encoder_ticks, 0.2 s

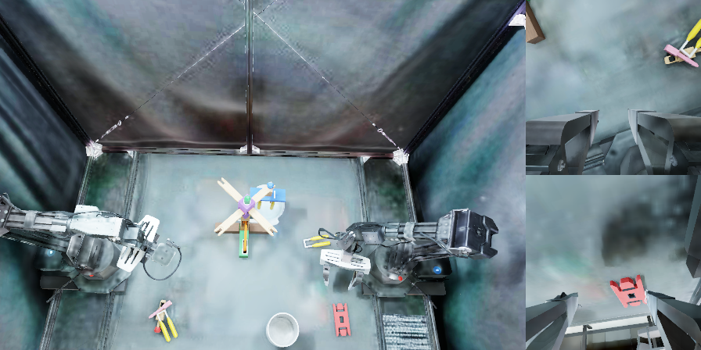R joints -18 -18 66 39 56 61, -71 -299 54, -55 7 -83, -23 -97 7, 60. L joints -3 -35 40 1 77 19, -1 272 192, 0 -14 -99, -92 39 -5, 29. Camera -253 -18 1228, 43 -3 -90, 1 -100 3
1839,1838,2796,2490,2686,2745,60,2017,1649,2499,2065,2918,2263,29

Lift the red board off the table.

1886,1878,2799,2551,2699,2632,61,2017,1649,2499,2065,2918,2263,29
